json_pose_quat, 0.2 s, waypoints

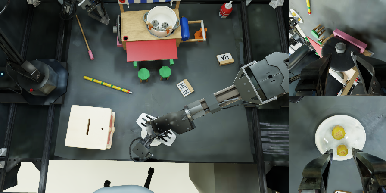R -191 -12 22, 0 0 -100, 57 82 0, 37. L 235 196 127, -52 -54 -66, 77 5 -64, 39. Camera -239 26 818, 22 1 -97, 2 -100 -1
{"right": {"position": [-0.191, -0.012, 0.022], "rotation": [0.001, -0.301, -0.954, -0.002], "gripper": 0.037}, "left": {"position": [0.235, 0.196, 0.127], "rotation": [0.045, -0.558, -0.722, 0.407], "gripper": 0.039}}

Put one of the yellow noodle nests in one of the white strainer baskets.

{"right": {"rotation": [0.001, -0.301, -0.953, -0.002], "gripper": 0.012}}
